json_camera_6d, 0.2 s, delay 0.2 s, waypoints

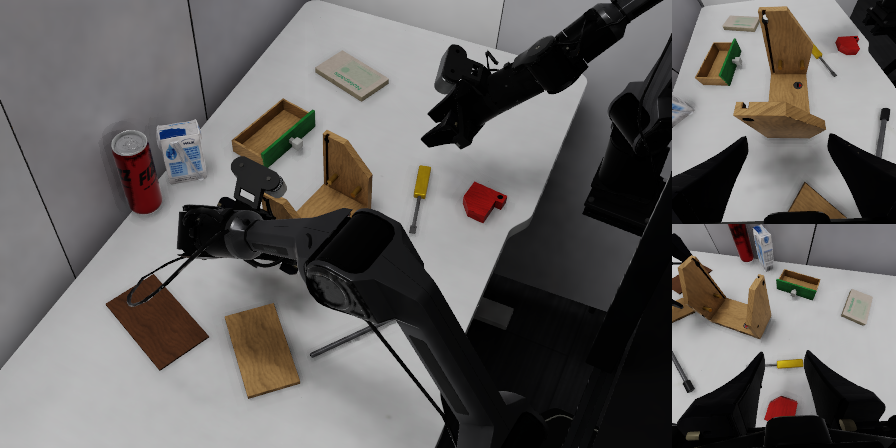R 150 -150 1259, -68 33 66, 25 -74 62, 45. L -87 17 1199, 36 4 93, 84 42 -34, 99. Camera 1023, 0 -64 -77
{"right": {"position": [0.150, -0.150, 1.259], "rotation": [-0.691, -0.587, -0.421, 0.250, -0.741, 0.623], "gripper": 0.045}, "left": {"position": [-0.087, 0.017, 1.199], "rotation": [0.408, -0.905, -0.121, 0.839, 0.423, -0.342], "gripper": 0.099}}

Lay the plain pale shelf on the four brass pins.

{"right": {"position": [0.150, -0.150, 1.258], "rotation": [-0.695, -0.587, -0.415, 0.260, -0.743, 0.616], "gripper": 0.046}, "left": {"position": [-0.097, 0.055, 1.167], "rotation": [0.227, -0.973, 0.039, 0.953, 0.213, -0.214], "gripper": 0.100}}
